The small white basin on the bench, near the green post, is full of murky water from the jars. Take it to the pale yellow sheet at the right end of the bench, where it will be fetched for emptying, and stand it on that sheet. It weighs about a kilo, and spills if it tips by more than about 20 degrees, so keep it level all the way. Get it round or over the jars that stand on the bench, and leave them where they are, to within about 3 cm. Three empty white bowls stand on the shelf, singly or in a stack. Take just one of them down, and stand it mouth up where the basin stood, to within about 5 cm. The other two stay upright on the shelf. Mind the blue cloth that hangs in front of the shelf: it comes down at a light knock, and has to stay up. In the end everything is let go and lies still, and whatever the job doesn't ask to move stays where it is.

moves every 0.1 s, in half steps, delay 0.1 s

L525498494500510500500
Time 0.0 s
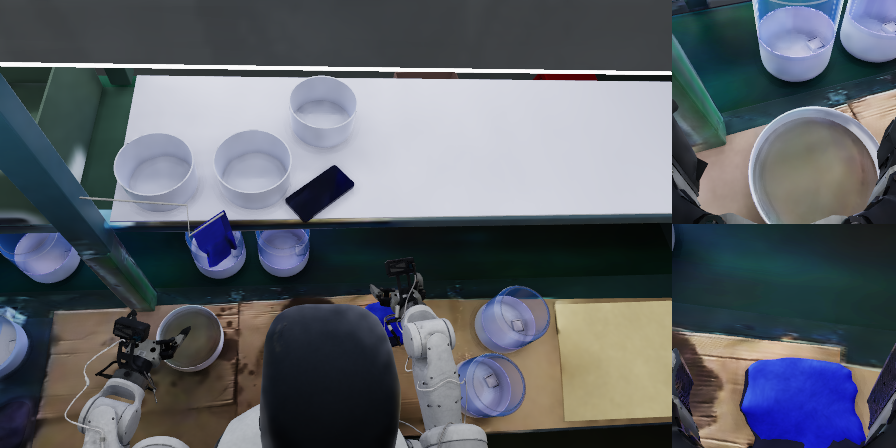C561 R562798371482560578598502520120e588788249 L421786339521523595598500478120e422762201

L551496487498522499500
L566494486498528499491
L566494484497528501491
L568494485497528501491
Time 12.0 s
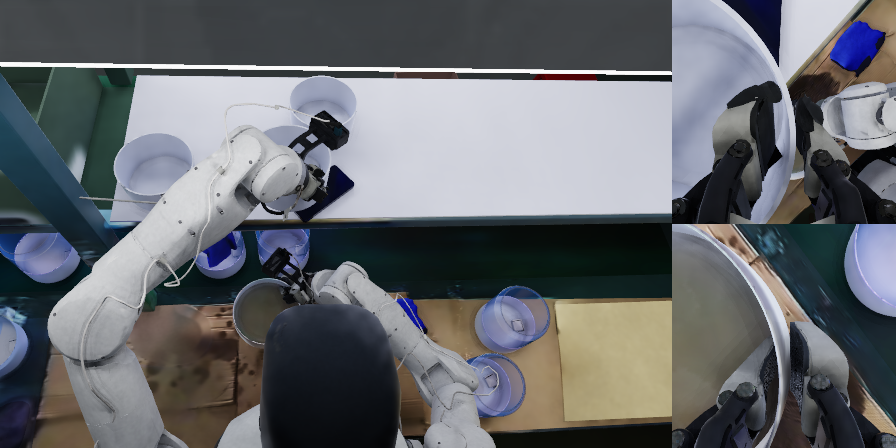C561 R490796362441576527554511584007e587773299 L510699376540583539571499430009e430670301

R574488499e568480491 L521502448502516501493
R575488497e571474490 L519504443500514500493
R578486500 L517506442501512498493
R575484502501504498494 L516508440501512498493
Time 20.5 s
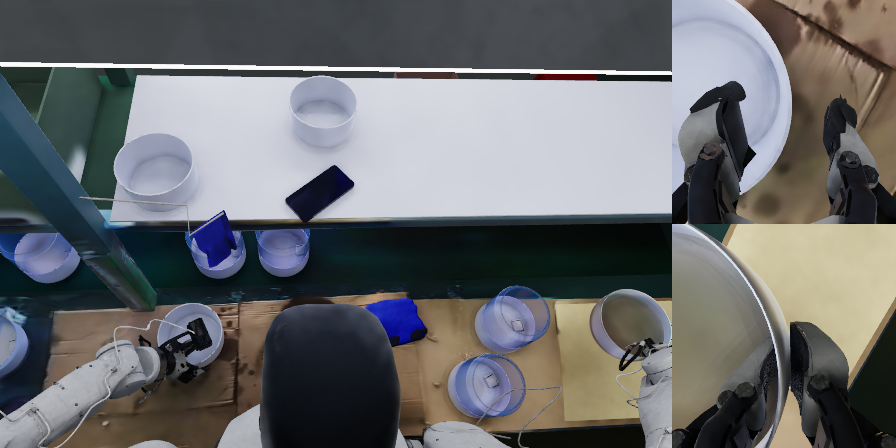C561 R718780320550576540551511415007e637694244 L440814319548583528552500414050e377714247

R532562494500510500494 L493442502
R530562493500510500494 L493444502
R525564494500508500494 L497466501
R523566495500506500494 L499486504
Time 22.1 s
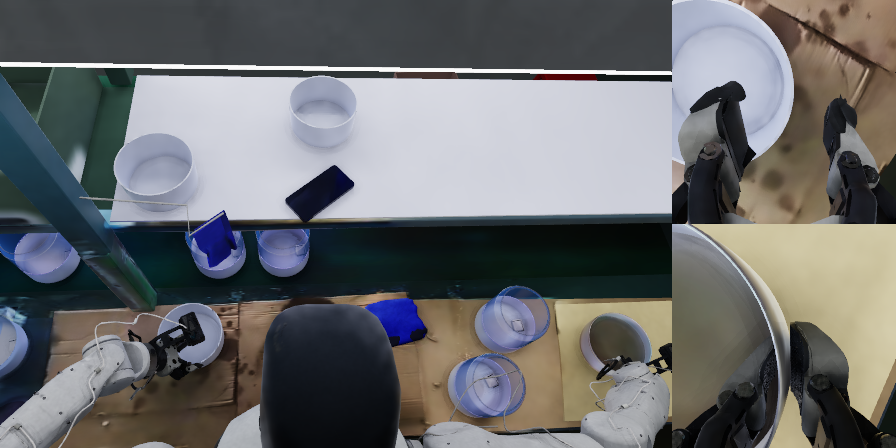C561 R731821317555577533539511409007e641725262 L438802319548583529552500414050e378712239

R501518498
R503514499
R503514499
R501516498
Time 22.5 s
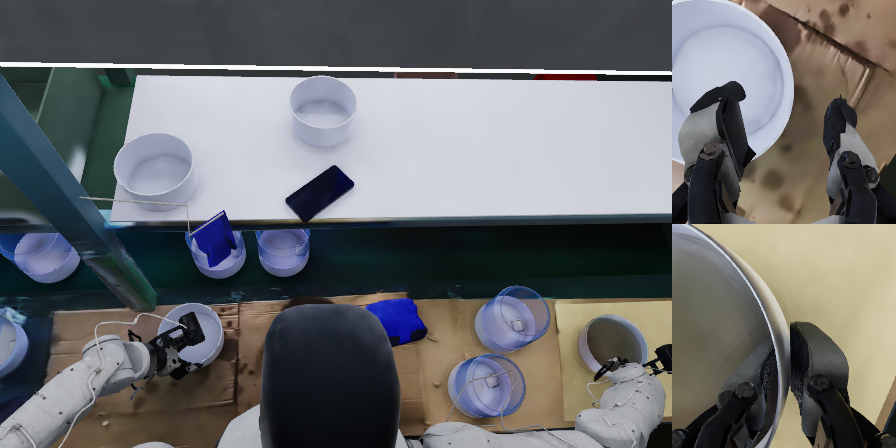C561 R731824317555577533539511409007e641728263 L438802319548583529552500414050e378712239

R499514497
R501508498
hold
hold
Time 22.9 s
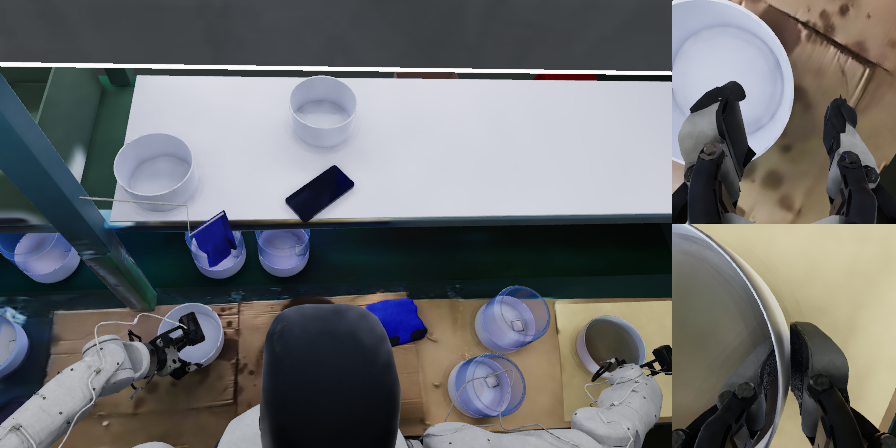C561 R731826317555577533539511409007e641730264 L438802319548583529552500414050e378712239

hold
hold
R498504499
R500508500
R500510500
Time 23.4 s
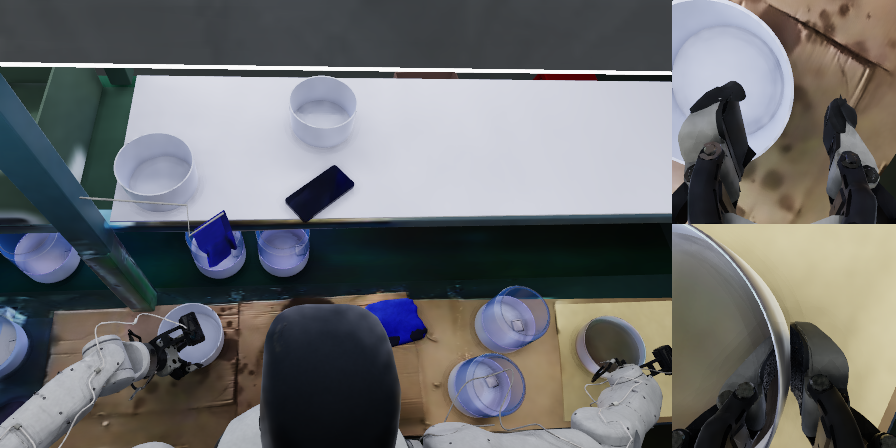C561 R731827317555577533539511409007e640730264 L438802319548583529552500414050e378712239

R501510498
R499512497
R500500500
R500500500
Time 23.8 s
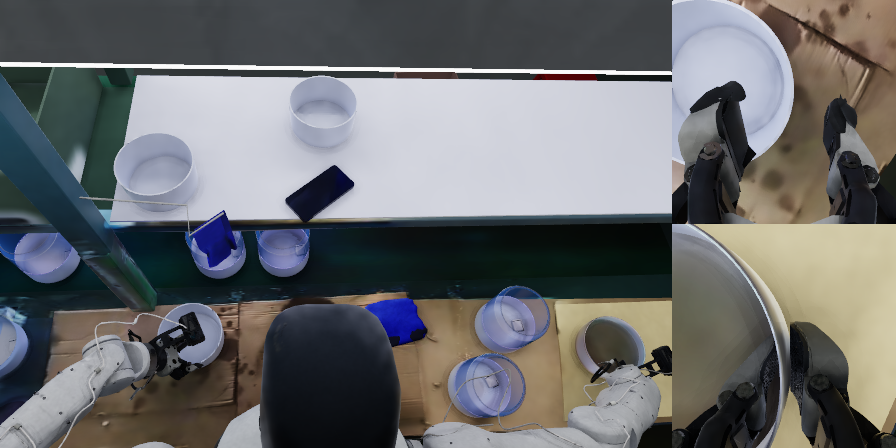C561 R731828317555577533539511409007e640732265 L438802319548583529552500414050e378712239

hold
hold
R500500500500500500540
R500500500500500500540
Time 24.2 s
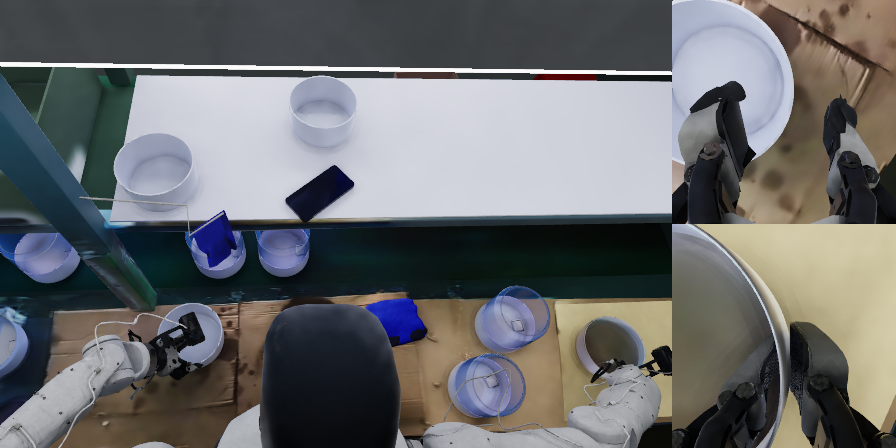C561 R731828317555576533539511409011e640732265 L438802319548583529552500414050e378712239

R496504499500500500534
R494506500499500502515
R494506498
R499504497
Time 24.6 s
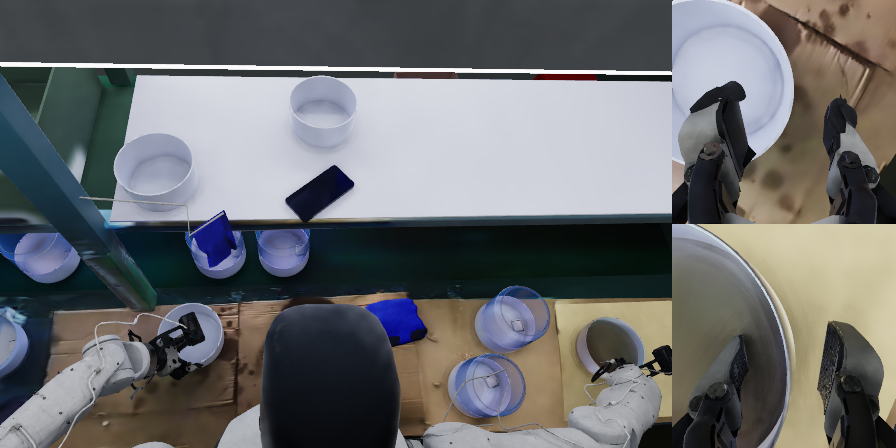C561 R731828317555576533539512409049e640732265 L438802319548583529552500414050e378712239

hold
hold
R494482500
R492458497
R494438498
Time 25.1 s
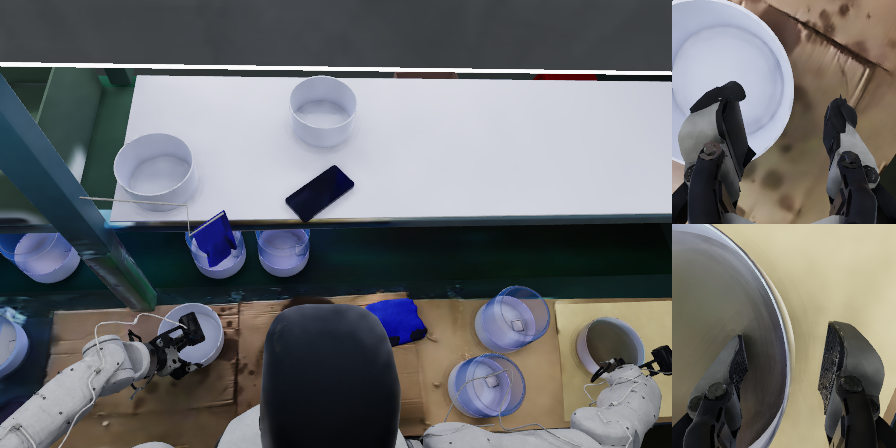C561 R730826317555577533539511409050e641729264 L438802319548583529552500414050e378712239

R494436498
R491438501
R492436499
R490436499
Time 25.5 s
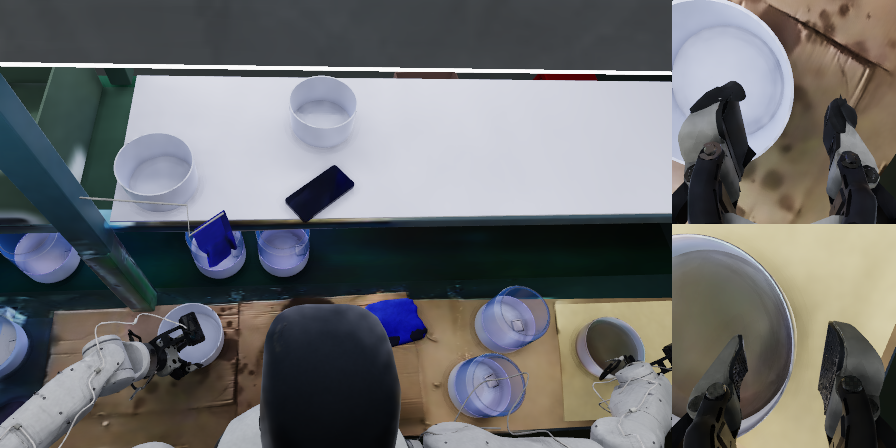C561 R729814316555577533539511409050e642718258 L438802319548583529552500414050e378712239

R492438499
R496462501
R499486502
hold
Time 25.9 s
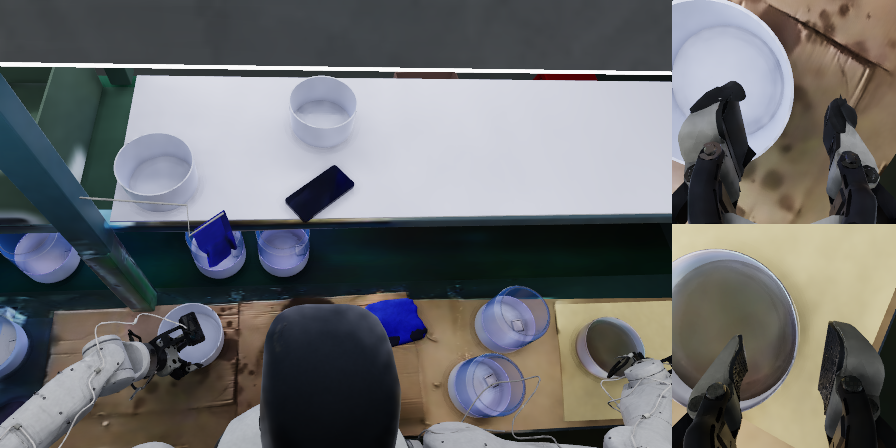C561 R728804315555576533539511409050e642710254 L438802319548583529552500414050e378712239

hold
hold
hold
hold
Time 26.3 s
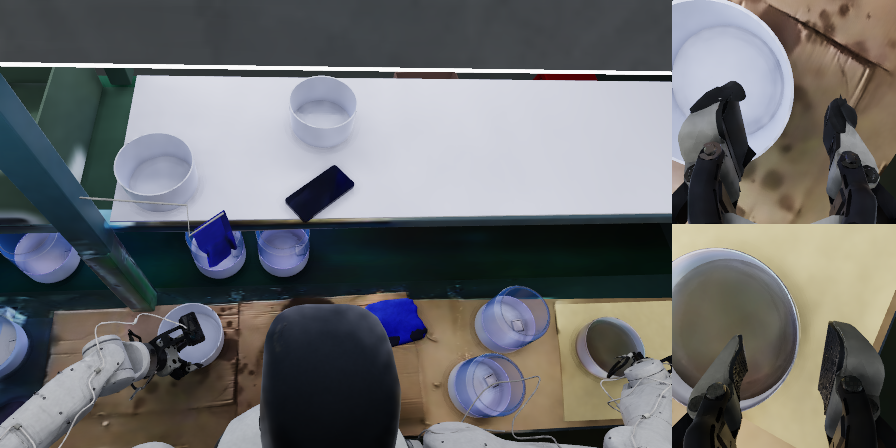C561 R728804316555577533539511409050e642710254 L438802319548583529552500414050e378712239

hold
hold
hold
hold
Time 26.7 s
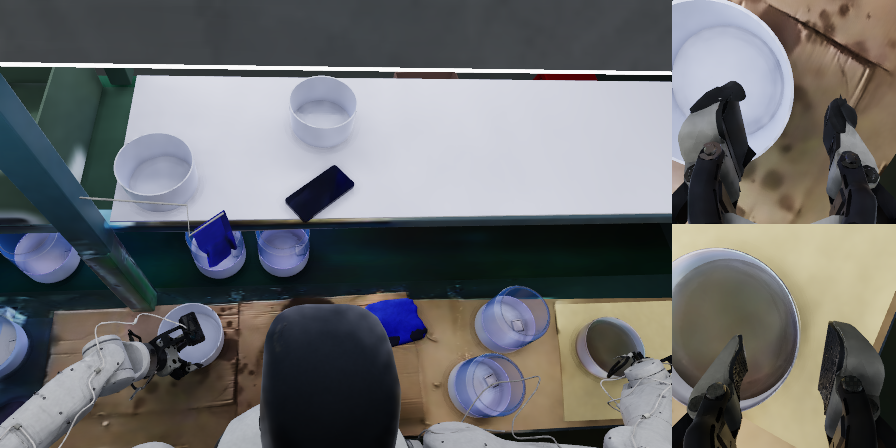C561 R728804316555577533539511409050e642710254 L438802319548583529552500414050e378712239

hold
hold
hold
hold
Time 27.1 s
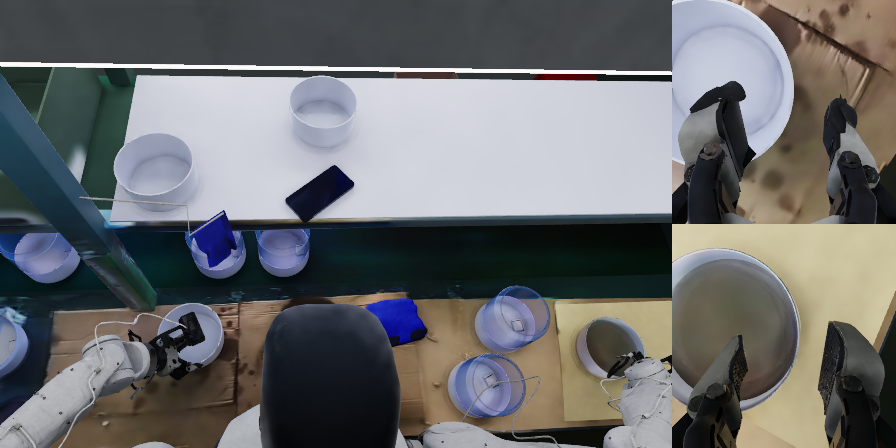C561 R728804316555577533539511409050e642710254 L438802319548583529552500414050e378712239

done
